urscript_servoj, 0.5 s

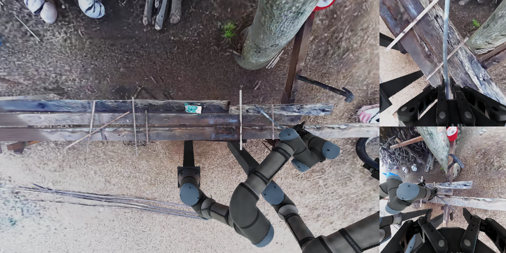R joints -138 -85 -87 -103 119 -53, 288 -575 400, 32 38 -87, 12 -93 -36, 88. L joints -141 -126 -76 -70 97 -107, 362 -360 92, 7 10 -99, 82 -57 0, 18. Camera 618 251 1147, -21 -1 -98, -1 -100 1
servoj([-2.4076, -1.4877, -1.5105, -1.7954, 2.0801, -0.9276]) # right
rq_move(0) # right
servoj([-2.4636, -2.1940, -1.3292, -1.2238, 1.6867, -1.8664]) # left
rq_move(203) # left

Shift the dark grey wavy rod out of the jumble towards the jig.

servoj([-2.3951, -2.1183, -1.4978, -1.1011, 1.6685, -1.5476]) # left
rq_move(255) # left
